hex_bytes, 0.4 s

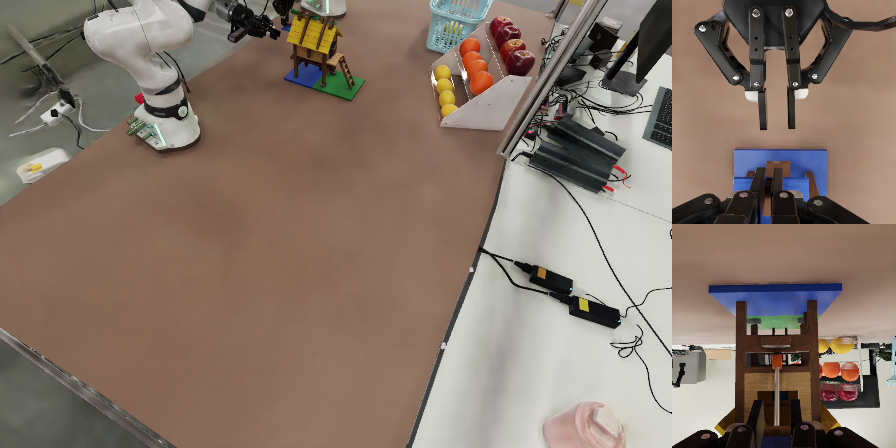R -187 733 1401, 90 23 -38, 39 0 92, 22. L -146 669 1380, -5 100 1, 41 1 91, 10. Camera 862, 5 82 58, 100 -6 0

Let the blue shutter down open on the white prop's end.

7FA7FE7FA800800800C2480480381C7E97957FFFFF
